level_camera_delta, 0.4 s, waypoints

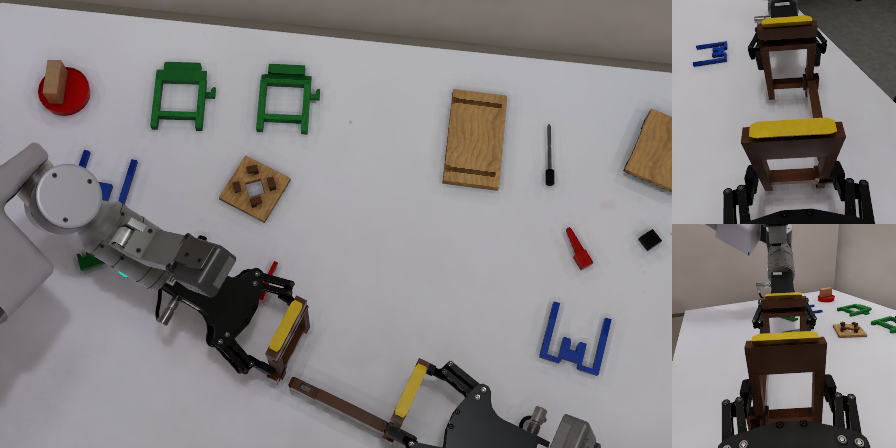R 77 916 138, -90 0 44, 44 0 90, 66. L -58 929 208, 78 50 -39, -45 0 -89, 66. Camera 993, 0 94 34, 100 0 0

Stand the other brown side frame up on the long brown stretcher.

R500500500500500500460 L501505497500500500458
